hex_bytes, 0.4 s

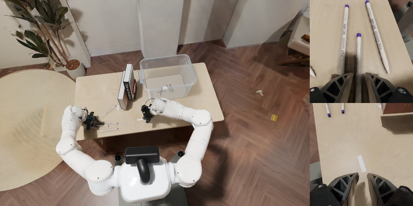R -91 1292 576, -49 87 9, 17 0 98, 21. L -447 1347 530, 42 91 -3, -7 0 -100, 20. Camera 1360, 0 88 47, 100 0 0

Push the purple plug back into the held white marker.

800800800800800800C2A83080478D800800800C35
